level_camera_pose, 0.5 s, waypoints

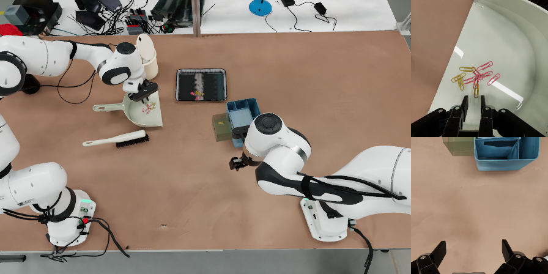R 162 955 308, 1 100 0, 98 -1 20, 88. L -305 1111 708, -1 100 -1, -82 -2 -57, 24. Camera 1141, 0 91 41, 100 0 0
R541739327501600500598499520088 L424778427499600499418498443024

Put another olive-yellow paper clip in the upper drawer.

R541739327501600500598499520089 L423782427500600498417499445024
